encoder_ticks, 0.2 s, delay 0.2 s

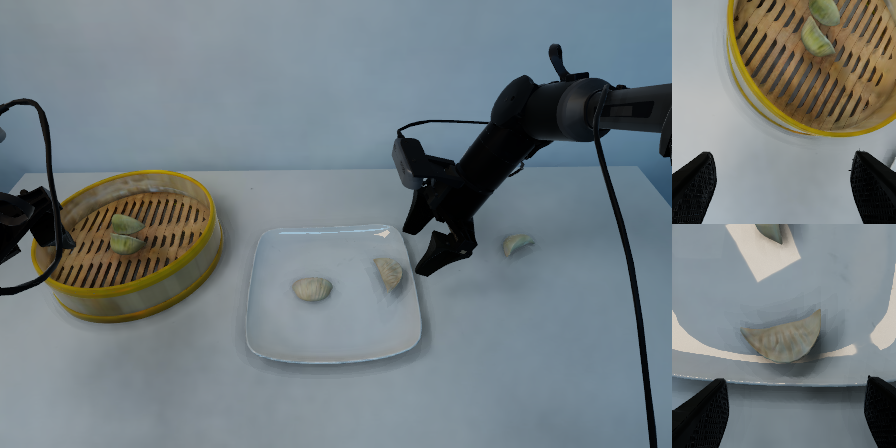R joints 9 120 -85 32 63 -99, 379 -125 69, -9 47 -88, 100 7 -6, 75. L joints 3 63 -43 0 44 -36, 267 307 186, 49 7 -87, 54 -81 24, 74. Camera -27 -13 513, 72 0 -70, -1 -100 -2
2154,3418,1082,2410,2764,916,75,2077,2767,1560,2048,2545,1644,74

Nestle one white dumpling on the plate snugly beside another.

2169,3415,1107,2452,2747,830,75,2083,2753,1571,2045,2527,1645,75
